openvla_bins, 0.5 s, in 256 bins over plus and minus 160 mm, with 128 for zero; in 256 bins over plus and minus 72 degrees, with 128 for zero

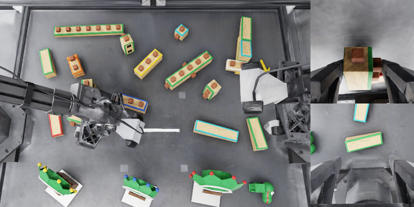R 241 19 603, -11 29 95, 3 -95 30, 56. L -197 52 792, -49 12 86, -27 92 -28, 43. Camera 806, 0 -29 -96

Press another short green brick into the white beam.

128 128 128 128 128 128 255 136 103 64 132 132 125 0
